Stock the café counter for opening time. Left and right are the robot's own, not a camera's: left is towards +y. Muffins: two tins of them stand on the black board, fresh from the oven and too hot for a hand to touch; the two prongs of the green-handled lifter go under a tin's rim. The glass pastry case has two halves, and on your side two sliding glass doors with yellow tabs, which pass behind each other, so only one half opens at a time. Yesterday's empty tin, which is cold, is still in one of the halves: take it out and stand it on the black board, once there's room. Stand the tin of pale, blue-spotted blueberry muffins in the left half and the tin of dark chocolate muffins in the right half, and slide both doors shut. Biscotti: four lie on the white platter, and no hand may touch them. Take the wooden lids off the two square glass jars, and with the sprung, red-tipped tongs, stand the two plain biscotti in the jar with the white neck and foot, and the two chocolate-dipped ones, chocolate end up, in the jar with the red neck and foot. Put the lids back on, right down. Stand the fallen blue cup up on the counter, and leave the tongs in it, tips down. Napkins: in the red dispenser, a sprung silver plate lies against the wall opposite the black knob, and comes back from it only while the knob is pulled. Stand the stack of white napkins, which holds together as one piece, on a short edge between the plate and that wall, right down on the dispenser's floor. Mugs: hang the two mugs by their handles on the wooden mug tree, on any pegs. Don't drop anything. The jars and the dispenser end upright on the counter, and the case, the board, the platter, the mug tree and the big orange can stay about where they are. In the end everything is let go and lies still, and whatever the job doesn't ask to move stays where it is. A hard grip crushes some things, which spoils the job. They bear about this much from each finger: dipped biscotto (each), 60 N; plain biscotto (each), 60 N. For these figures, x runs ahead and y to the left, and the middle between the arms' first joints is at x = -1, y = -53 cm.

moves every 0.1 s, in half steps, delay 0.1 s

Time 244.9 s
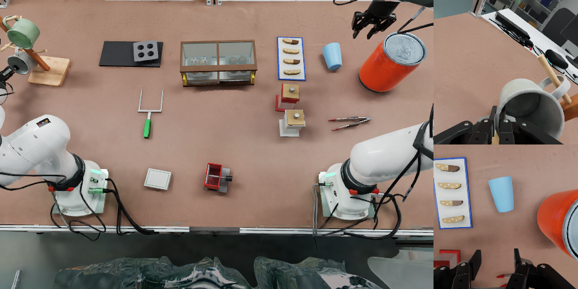C569 R637693432500600500600500492050e630590318 L272740436506548588583449522008e325608347

L494500504
L494500504
L496500504
hold
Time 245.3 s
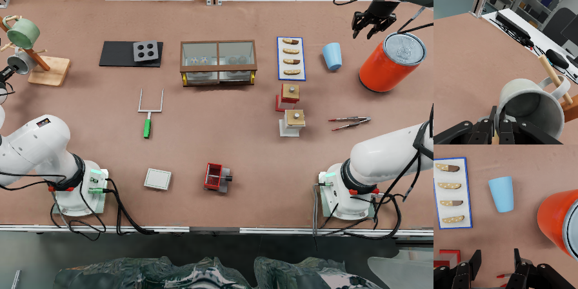C569 R637693432500600500600500492050e630590318 L272740436506548588584449522008e325608348

hold
hold
hold
hold
L500500498500500498532
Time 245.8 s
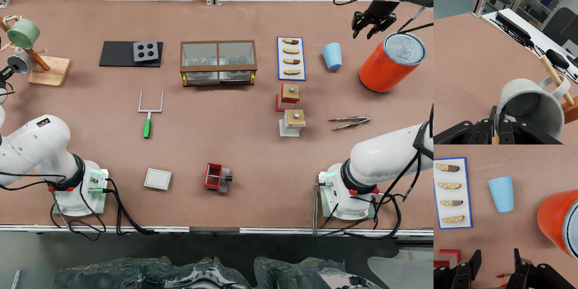C569 R637693432500600500600500492050e630590318 L271740436506548588584450522008e325609348

L500500498500500498532
L500500498500500498532
L500500498500500498519
L500500498500500498506
